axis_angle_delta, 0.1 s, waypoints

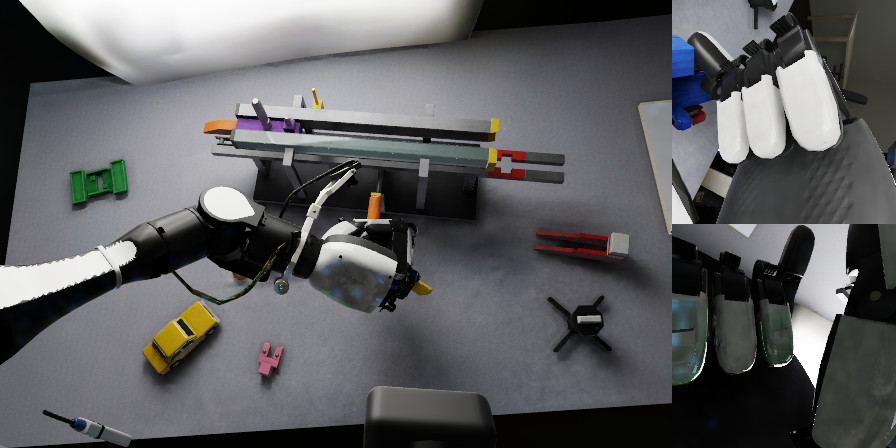R 382 -350 159, -20 50 -84, -97 5 25, 30, tips 48 101 69, 50 47 74, 23 76 8, 36 74 -7, 49 74 -22. L 333 39 131, 26 -28 -93, -57 -82 9, 20, tips 27 -102 63, 26 -55 65, 13 -81 2, 28 -79 -10, 44 -78 -23. Camera 142 22 852, 28 12 -95, 7 -99 -11

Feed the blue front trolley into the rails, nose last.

right position: -0.4 6.8 1.1; rotation: 0.74 -0.33 0.59 6.9; gripper: 3.5; thumb: 0.0 -0.1 0.0; index: 0.0 0.2 -0.1
left position: -0.1 -2.5 1.9; rotation: -0.49 -0.60 -0.63 11.2; gripper: 0.0; thumb: 0.0 0.0 0.0; index: 0.0 0.1 0.0; ring: 0.0 0.0 0.0
